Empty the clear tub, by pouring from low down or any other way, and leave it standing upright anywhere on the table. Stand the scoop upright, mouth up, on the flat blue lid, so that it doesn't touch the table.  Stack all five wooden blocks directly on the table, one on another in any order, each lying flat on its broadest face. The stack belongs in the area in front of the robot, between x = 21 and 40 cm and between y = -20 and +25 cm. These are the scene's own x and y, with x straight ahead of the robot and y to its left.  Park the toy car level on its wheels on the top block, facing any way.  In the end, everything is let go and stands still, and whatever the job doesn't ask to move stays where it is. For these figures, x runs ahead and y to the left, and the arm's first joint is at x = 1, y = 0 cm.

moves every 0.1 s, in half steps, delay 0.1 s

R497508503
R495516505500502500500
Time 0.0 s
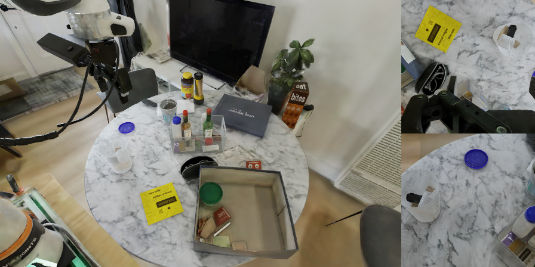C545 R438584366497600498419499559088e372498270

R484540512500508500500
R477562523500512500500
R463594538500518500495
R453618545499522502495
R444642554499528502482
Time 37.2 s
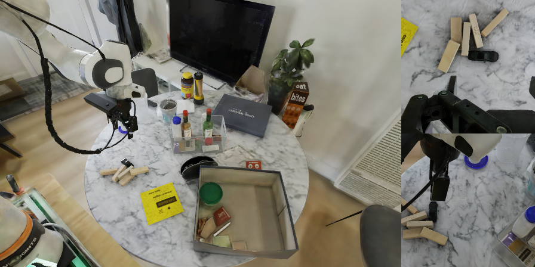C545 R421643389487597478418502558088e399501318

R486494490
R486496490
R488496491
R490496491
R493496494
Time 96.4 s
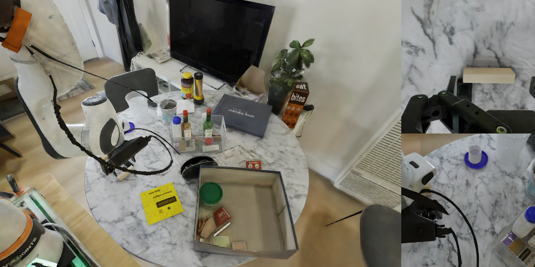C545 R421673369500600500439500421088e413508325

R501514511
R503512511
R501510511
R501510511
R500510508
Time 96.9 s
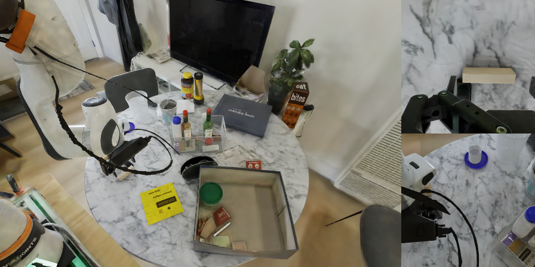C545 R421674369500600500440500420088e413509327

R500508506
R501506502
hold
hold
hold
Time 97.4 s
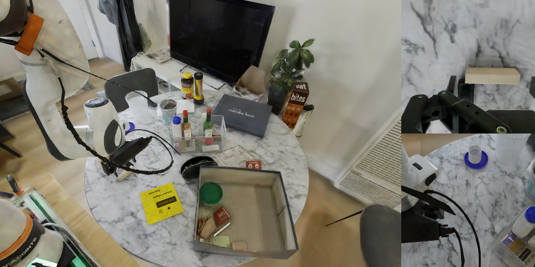C545 R421676370500600500440500420088e414510328

R498496499
R498496499
R498496499
hold
R501496498
R501496498
R501496498
R501496498
R501496498
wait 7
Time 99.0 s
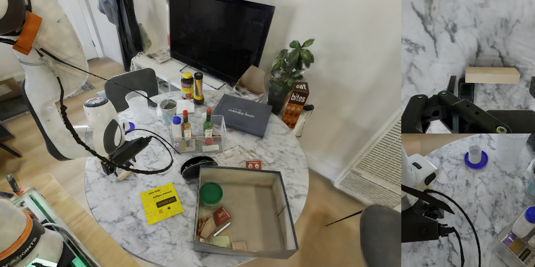C545 R421675370500600500440500420088e414510328

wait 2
R500504500
R500508500
R501520498
R501532498
R500542500
R498552501
R499550504
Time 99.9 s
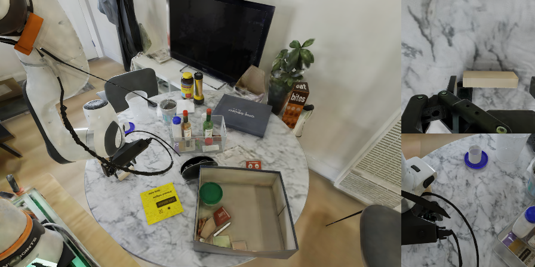C545 R421677369500600500440501420088e414511330

R502544507
R504534509
R503526511
R503520511
R504518509
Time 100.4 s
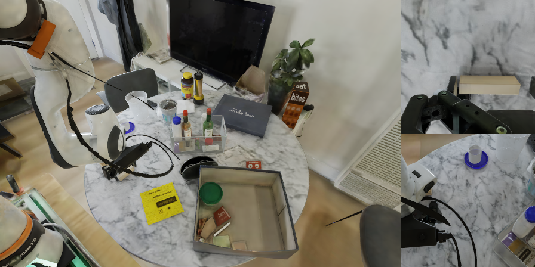C545 R421681368500600500439500420088e414515335

R504516509
R504516507
R502516507
R501514504
R501508504500500500460
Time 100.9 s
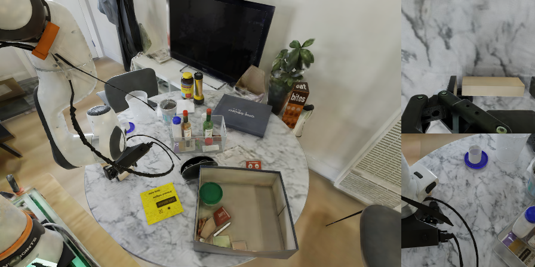C545 R421682369500600500440500420088e414516336

R499502502500502500460
R500498500500502500460
R501496498500500500460
R501494498500500500460
R501494498500500500460
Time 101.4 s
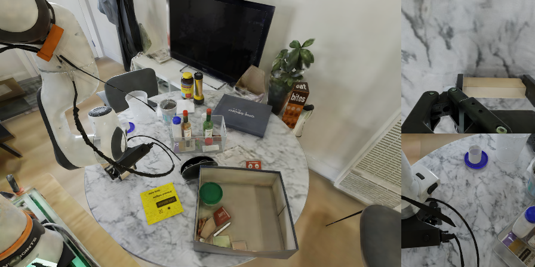C545 R421683369500600500440500420073e414517337

R501494498500500500460
R501494498
R501494498
R501494498
R501494498
R501494498
R501494498
R501494498
R499496498
R497496495
R497498495
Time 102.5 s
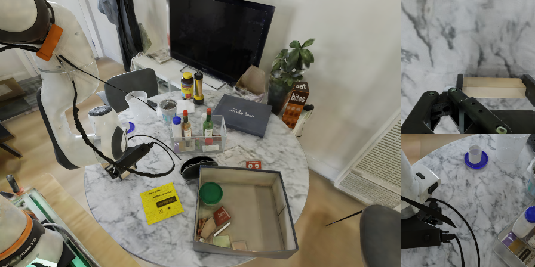C545 R422683370500600501439501420073e414517337

R497498495
R499500496
hold
hold
hold
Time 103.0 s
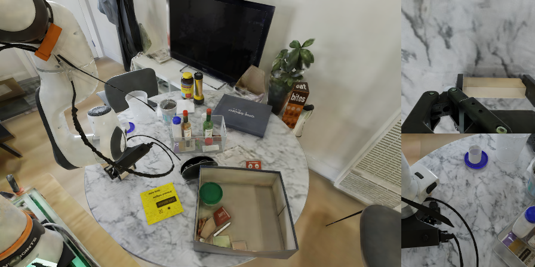C545 R421683369500600501439500420073e414516336

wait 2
R502496501
R502492501
R502480501
R500468500
R500450500
R502436499
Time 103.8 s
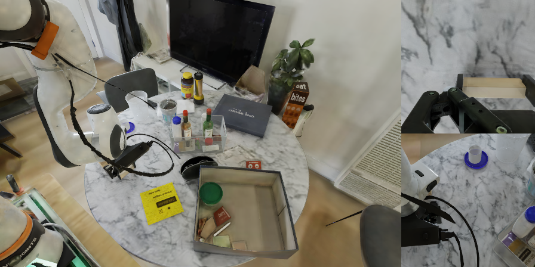C545 R421680370500600500440500420073e414513332

R503422497
R502414494
R497412495495502495490
R493416494492502490490
R485426500489500480490
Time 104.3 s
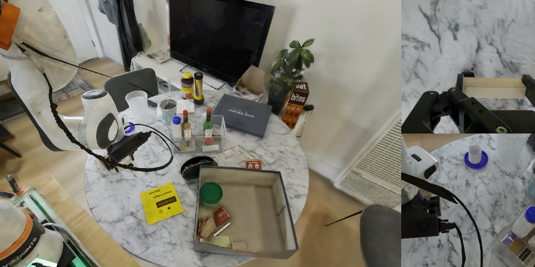C545 R422668370500600499440499420073e412505320

R478436506484500475490
R472452513480500468490
R463464523475502460490
R457478536471502453490
R452488547468502448490
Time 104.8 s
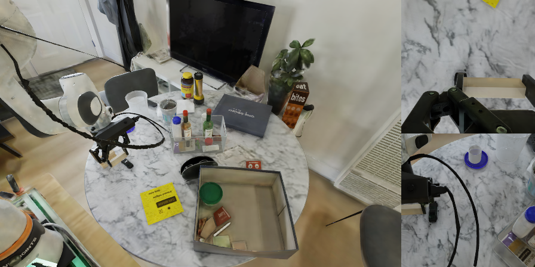C545 R419658369520597484441499419073e398500315

R446498556465502445490
R437510560463502445490
R432522561460502446490
R428532560458504448490
R429540556456504447490
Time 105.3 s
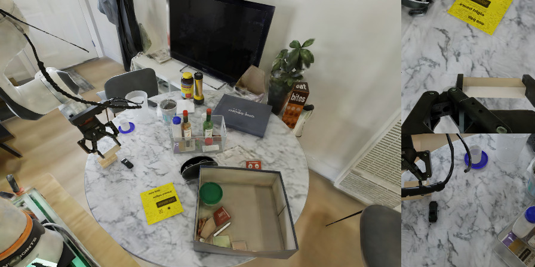C545 R412651374558572462443503418073e396508331

R430544552456506447490
R436548545457506449490
R442550540461506452490
R452554535466504458490
R457554530470504463490
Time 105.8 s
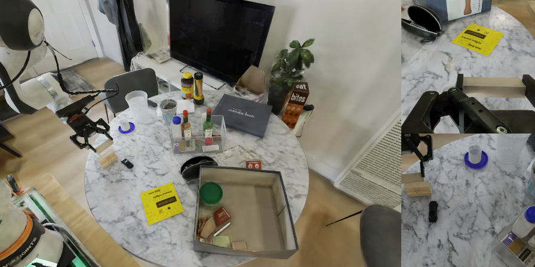C545 R403651381576539448443501418073e391529354

R463556523477504471490
R468556518481504476490
R476554514490504485490
R479554509492502490490
R484552504495502495490
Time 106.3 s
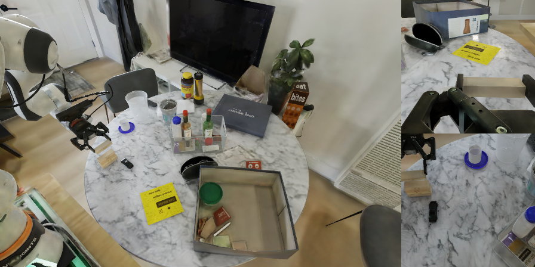C545 R400655384580523444442500418073e385544364

R485548502
R485544500
R486540498
R486536498
R486532496
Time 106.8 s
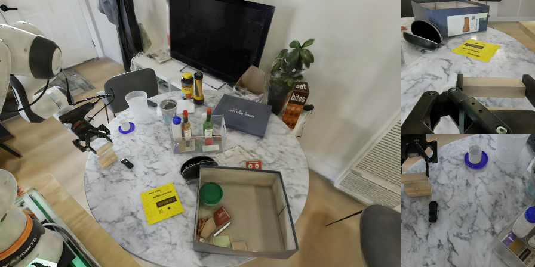C545 R400659385579522443441499419073e384548366

R486530496
R486528496
R486528496
R486526496
R488522497
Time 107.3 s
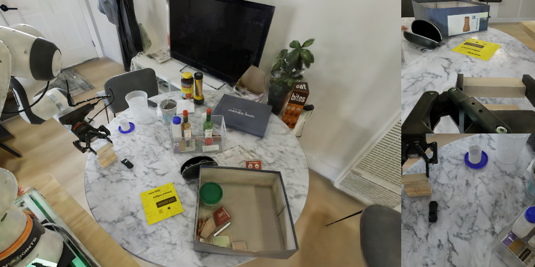C545 R399661385580520443442499418073e383550366

R492514498
R496504499
hold
R501494498
R499494496
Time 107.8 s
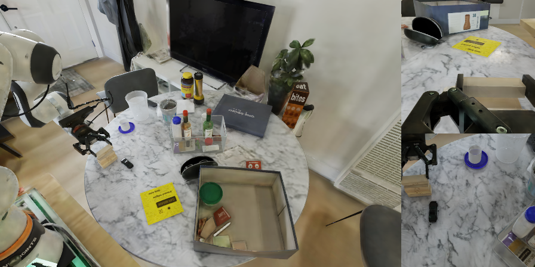C545 R398663385580520444443500418073e381553367

R500494494
R500494492
R502494494
R502494494
R503494497
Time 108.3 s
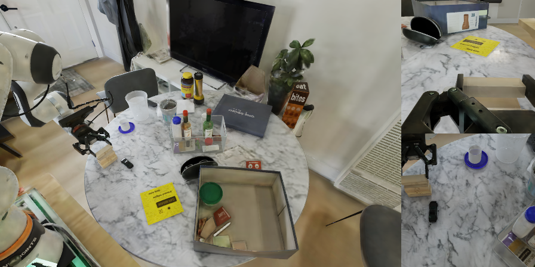C545 R397663385580520443442500419073e381553367

R503496497
R503498497
R501500496
hold
hold
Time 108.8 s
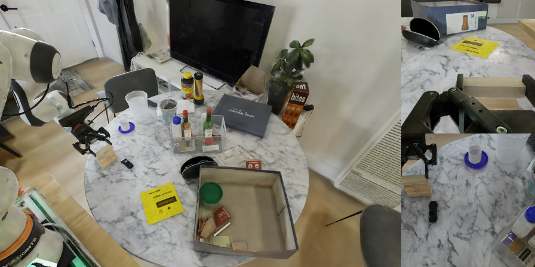C545 R398662384579520443442500419073e381552367

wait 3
R497504503
R497506503
R497512503
R497518505
R497524505
R496530507
R496530507
R496530507
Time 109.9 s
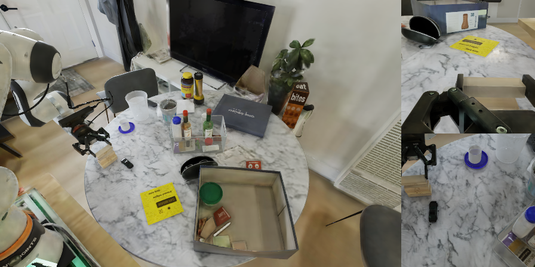C545 R398663384579521443442499419073e381552367

R498526508
R497522510
R497520510
R497518512
R497518510
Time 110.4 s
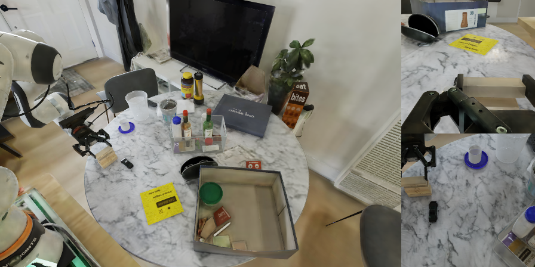C545 R397664384579521443442499419073e381553367

R499516510
R500512508
R500506506
R503500505
R503500505
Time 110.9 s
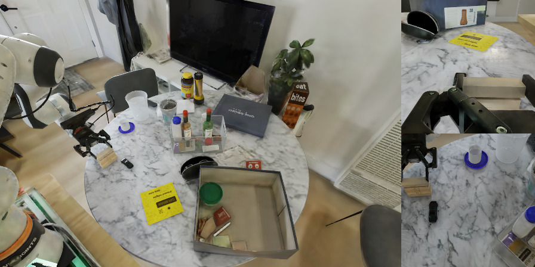C545 R397667384579521442441499419073e381556368

R503500503501498498516
R503500503501498498516
R502500501501498498516
R502498501500500500510
hold
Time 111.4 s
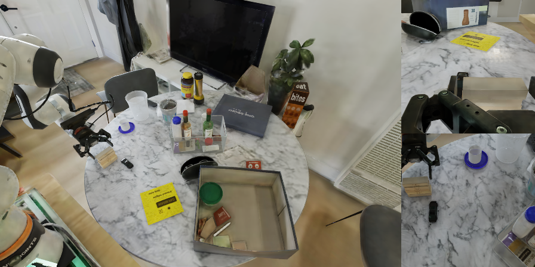C545 R397667385580520443442499419088e380556368

R501494498
R501494498
R501494498
R501494498
R501494498
R501494498
R501494498
R501496498
R501496498
R501496496
R501496496
R501498496
R501498496
R502498494
R501498496
R501500496
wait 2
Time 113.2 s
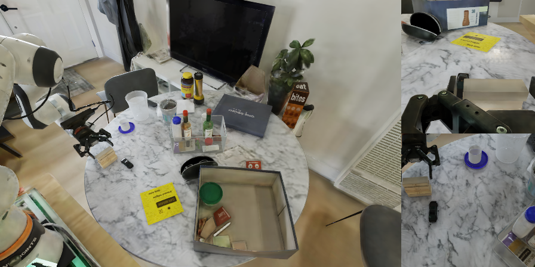C545 R398666385580520443442500419088e380555367

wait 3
R496496499
R498492499
R498484499
R498478499
R501474498504500507500
R503472497507500512500
R509472496515500521500
R514476495521500530500
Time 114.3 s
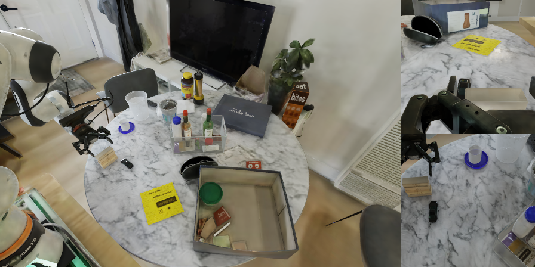C545 R398662385579524444442501419088e383548365

R522480494527500540500
R527482491533500546500
R534488488539500556490
R538492487544500561490
R541492486547498564487
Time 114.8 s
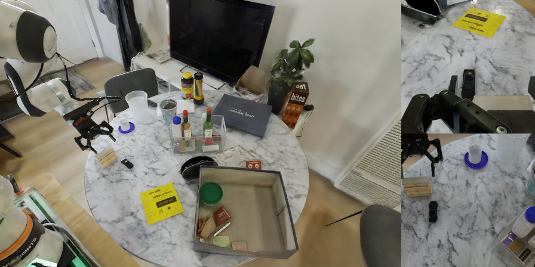C545 R403661386567555450440501420078e394530354

R541490484549498567495
R538488483551496567490
R535486484551496565495
R533486486550496563489
R529486491547496558494
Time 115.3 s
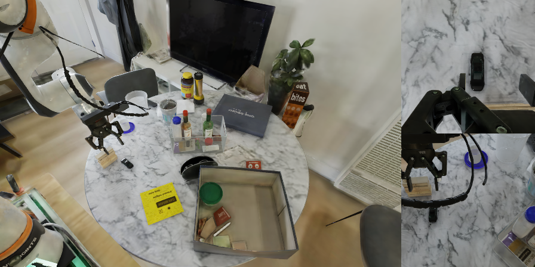C545 R411662385538587469438500422067e404511334

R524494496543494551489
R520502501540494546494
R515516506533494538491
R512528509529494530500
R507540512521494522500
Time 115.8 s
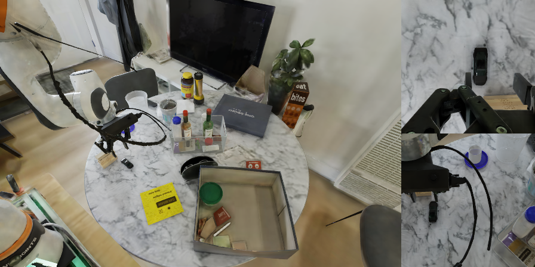C545 R417663382508599493437500422051e408505322

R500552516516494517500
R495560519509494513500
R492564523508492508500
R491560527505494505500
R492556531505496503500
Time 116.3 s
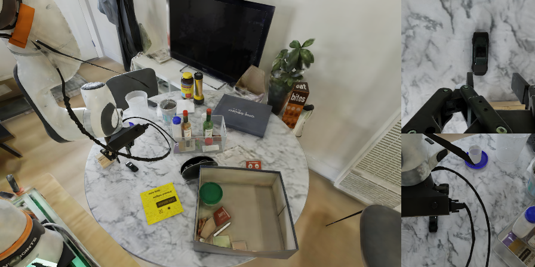C545 R418671380501600498438499422051e414509324

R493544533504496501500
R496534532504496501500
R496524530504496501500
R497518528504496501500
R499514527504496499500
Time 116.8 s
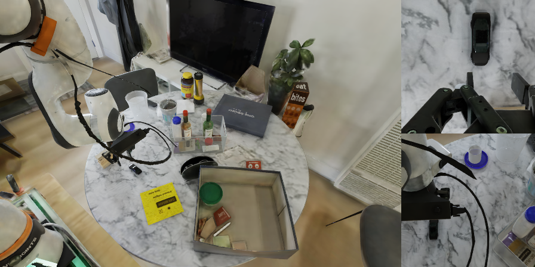C545 R417675381500600498437499422051e417512329

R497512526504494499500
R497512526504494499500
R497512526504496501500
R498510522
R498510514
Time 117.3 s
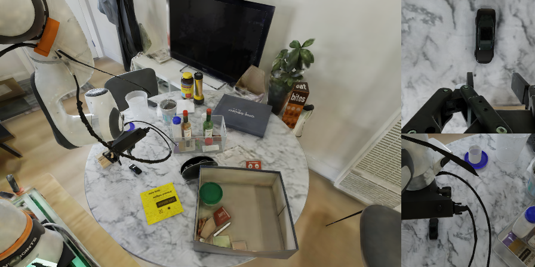C545 R417676383500600499439500421051e417513330

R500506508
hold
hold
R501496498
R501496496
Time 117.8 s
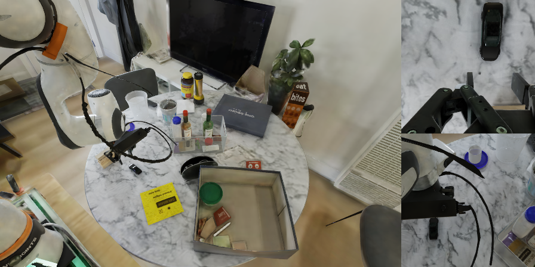C545 R417677384500600500439500421051e418515331

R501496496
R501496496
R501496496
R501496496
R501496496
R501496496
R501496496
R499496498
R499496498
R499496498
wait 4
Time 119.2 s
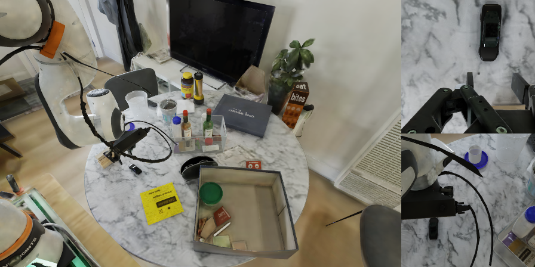C545 R417676384500600500439500421051e418514331

hold
R505502497
R512502493
R530504481500498500500
R547506469
R558512461
R563518459
R548526467502494501500
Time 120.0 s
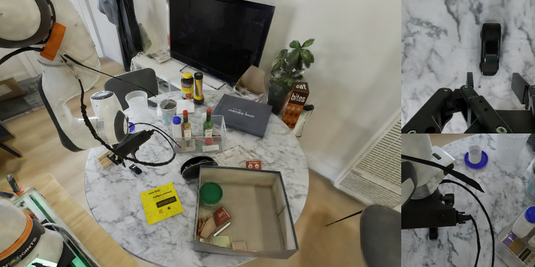C545 R424677379501600499438500422051e420514330

R531532477501494502500
R513534489501494502500
R503534497
R499528502
R500524506
